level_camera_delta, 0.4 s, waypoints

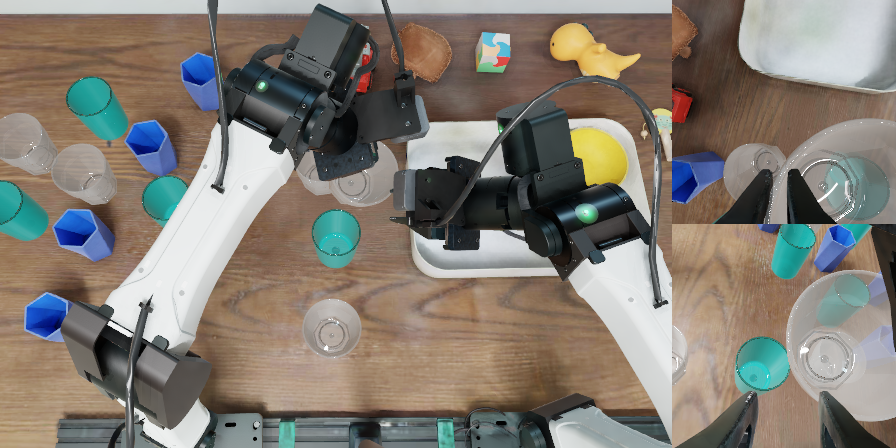R 84 638 240, -77 60 21, 3 -29 96, 31. L 40 634 322, 42 87 27, 22 19 -96, 9. Camera 906, 1 95 32, 100 -1 0

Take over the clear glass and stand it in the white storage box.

R494494497500497502499 L505513500497501502491
